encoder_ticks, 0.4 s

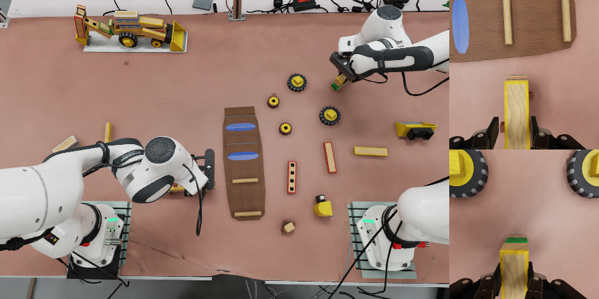R joints -17 29 25 -116 -20 142 -105, 595 -444 63, 1 0 -100, 81 59 1, 32. L joints -34 -14 -38 -160 -25 153 39, 143 154 128, 0 -11 -99, -100 -1 0, 44. Camera -49 27 1057, 31 3 -95, 0 -100 -3
1854,2379,2333,724,1816,3665,848,32,1665,1884,1617,225,1768,3787,2493,44

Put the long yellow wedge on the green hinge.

1859,2386,2327,724,1813,3672,852,0,1665,1884,1617,225,1768,3787,2493,44
